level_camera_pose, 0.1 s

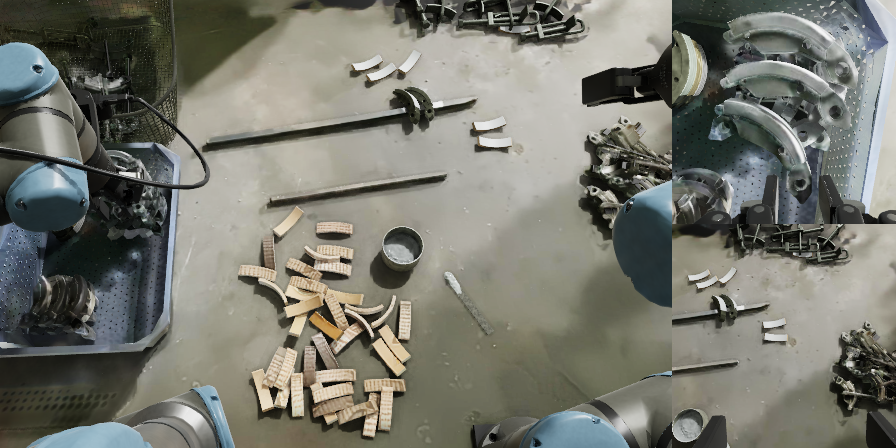R 325 529 402, -1 88 48, 100 -2 5, 88. L -342 786 389, 0 100 0, 99 0 16, 31. Camera 950, -1 91 42, 100 1 0
R581632351499588548600498505088 L415696347500600500599500516031

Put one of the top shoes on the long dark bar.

L415699347500600500599500516031
